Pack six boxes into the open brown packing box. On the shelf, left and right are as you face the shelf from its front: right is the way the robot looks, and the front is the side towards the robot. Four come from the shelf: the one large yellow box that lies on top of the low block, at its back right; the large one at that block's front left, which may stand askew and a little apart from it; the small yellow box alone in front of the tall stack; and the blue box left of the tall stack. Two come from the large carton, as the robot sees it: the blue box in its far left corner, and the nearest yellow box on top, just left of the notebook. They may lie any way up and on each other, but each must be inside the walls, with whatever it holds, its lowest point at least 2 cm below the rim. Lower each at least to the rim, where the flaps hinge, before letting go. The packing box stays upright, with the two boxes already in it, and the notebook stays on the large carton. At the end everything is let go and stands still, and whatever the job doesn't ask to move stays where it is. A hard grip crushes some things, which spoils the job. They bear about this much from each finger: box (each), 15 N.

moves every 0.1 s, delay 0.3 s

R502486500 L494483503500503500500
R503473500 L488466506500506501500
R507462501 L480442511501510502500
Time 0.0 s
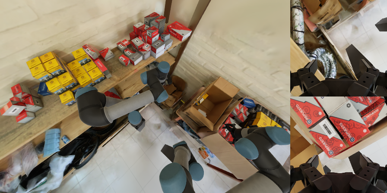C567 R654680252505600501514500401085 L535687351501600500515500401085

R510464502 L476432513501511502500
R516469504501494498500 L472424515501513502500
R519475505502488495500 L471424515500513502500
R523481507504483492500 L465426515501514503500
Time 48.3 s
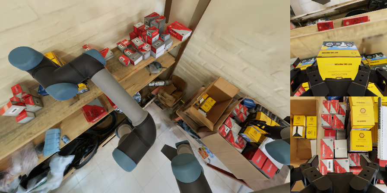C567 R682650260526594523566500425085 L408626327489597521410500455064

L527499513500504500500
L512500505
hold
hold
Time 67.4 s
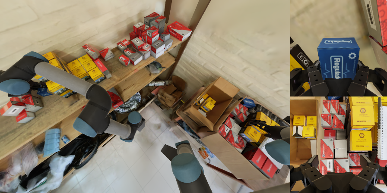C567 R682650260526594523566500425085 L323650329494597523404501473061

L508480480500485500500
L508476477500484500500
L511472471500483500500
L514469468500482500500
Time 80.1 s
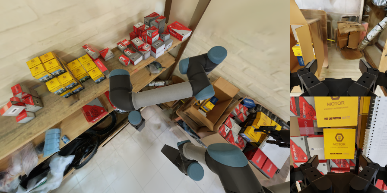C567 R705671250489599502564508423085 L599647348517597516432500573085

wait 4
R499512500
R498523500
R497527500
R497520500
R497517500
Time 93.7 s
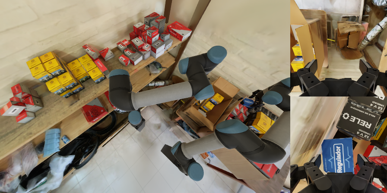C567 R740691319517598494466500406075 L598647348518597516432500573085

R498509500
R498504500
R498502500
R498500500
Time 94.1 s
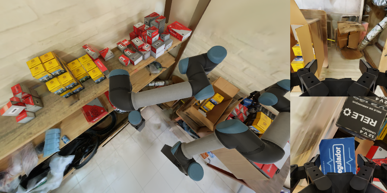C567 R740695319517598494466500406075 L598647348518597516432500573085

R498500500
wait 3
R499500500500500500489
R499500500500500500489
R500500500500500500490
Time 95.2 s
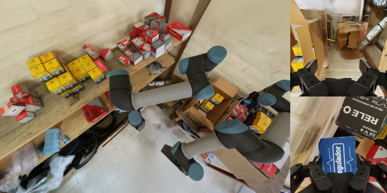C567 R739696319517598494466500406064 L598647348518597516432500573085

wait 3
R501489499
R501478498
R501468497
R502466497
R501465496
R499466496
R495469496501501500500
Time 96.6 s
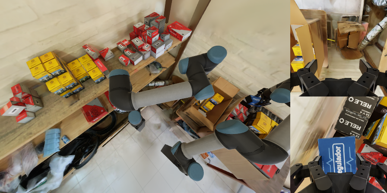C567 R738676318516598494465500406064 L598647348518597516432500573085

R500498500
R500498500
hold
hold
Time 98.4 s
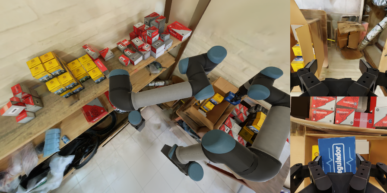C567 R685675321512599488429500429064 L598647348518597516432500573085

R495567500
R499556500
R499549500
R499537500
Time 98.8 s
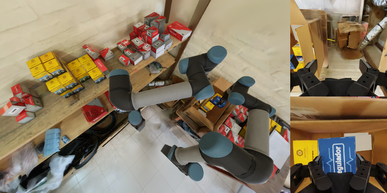C567 R677701322512599488427501432064 L598647348518597516432500573085

R498532499
R498527499
R499526499
R499518500
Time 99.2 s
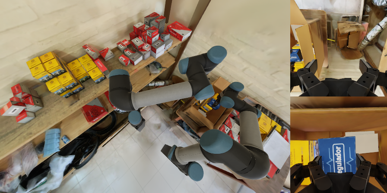C567 R677714322512599488427501432064 L598647348518597516432500573085

R499511500
R499505499
R499505499
R499505499
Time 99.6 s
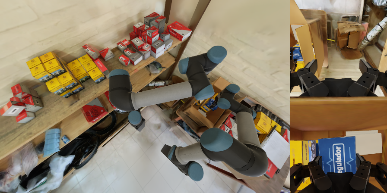C567 R676720322512599488427501432064 L598647348518597516432500573085

R499504499
R499503499
hold
hold
hold
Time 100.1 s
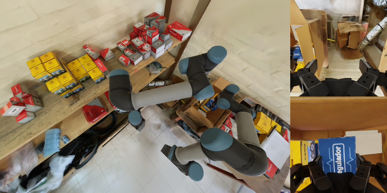C567 R676721322512599488427501432064 L598647348518597516432500573085

hold
R500500500499500500512
R500500500500500500512
R500500501500500500512
hold
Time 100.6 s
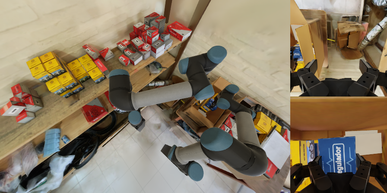C567 R676721321512598487427500432065 L598647348518597516432500573085

hold
hold
hold
hold
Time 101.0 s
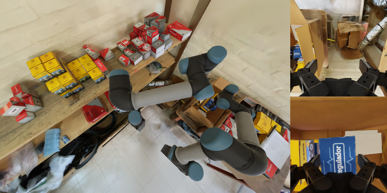C567 R676722322512598487427500432076 L598647348518597516432500573085

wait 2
R500481500
R500464500
R501438500500500500509
R500427500500500500509
R500418500500500500508
R500419500
R501430500
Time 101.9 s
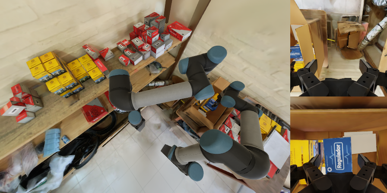C567 R676708322511598487427499432081 L598647348518597516432500573085

R500440500
R500467500
R500485500
hold
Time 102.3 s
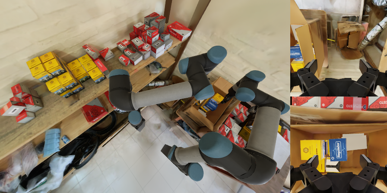C567 R676678322511598487427499432085 L598647348518597516432500573085

hold
hold
hold
hold
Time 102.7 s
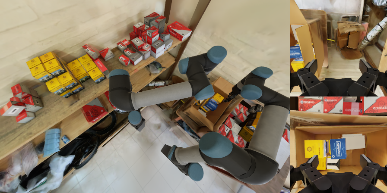C567 R676675322511598487427499432085 L598647348518597516432500573085

hold
hold
hold
hold
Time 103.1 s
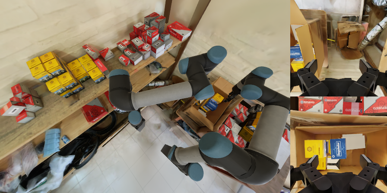C567 R676675322512598487427500432085 L598647348518597516432500573085

hold
hold
hold
hold
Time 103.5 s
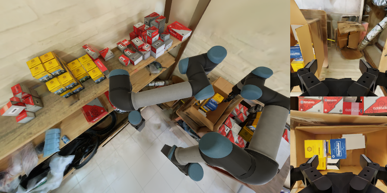C567 R676675322512598487427500432085 L598647348518597516432500573085

done
